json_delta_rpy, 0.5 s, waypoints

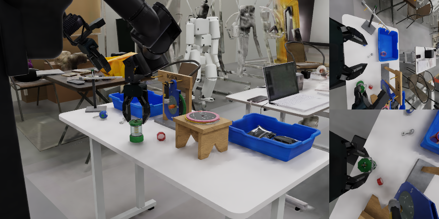R 339 -13 89, 0 -1 -100, 44 -90 1, 65. L 361 247 267, 55 -5 -84, -7 -100 1, 75. Camera -436 -1059 540, 64 71 -30, 75 -67 -1

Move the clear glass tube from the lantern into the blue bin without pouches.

{"right": {"position": {"x": 1.1, "y": 0.0, "z": -4.3}, "rotation": {"roll": 0.4, "pitch": 0.4, "yaw": -0.6}, "grip": 0.23}, "left": {"position": {"x": 0.0, "y": -0.1, "z": 0.0}, "rotation": {"roll": 0.1, "pitch": 0.0, "yaw": -0.1}, "grip": 0.71}}
